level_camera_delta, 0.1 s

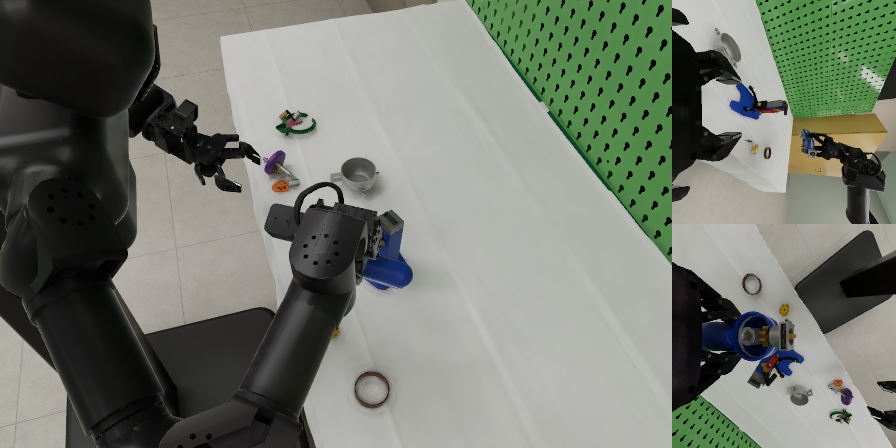R 41 788 526, 16 93 32, 28 -36 89, 44. L -185 864 807, 88 20 -42, -45 11 -89, 75. Camera 1050, 0 79 61, 100 0 0

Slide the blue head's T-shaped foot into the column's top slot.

R500500500500500500488 L508485476500499495501
